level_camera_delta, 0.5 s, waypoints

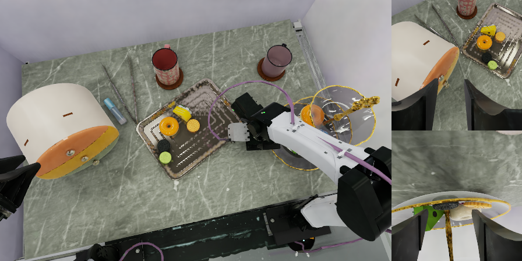R 262 713 180, 31 94 14, -6 -12 99, 58. L -306 386 42, 32 42 85, 93 0 -36, 34. Camera 761, 0 97 26, 100 0 0

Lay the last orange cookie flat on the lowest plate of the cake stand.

R430440500500499500499 L499500500500500499499
